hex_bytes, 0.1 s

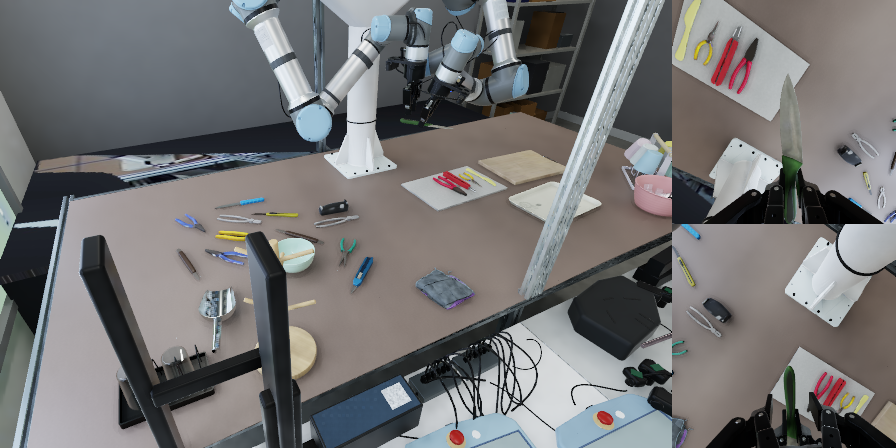R 274 439 1392, 0 100 0, 48 0 88, 49. L 318 478 1369, -29 94 16, -49 0 -87, 16. Camera 789, 0 56 83, 100 0 0

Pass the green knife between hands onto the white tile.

809802803800800800215800800800800800800FFF
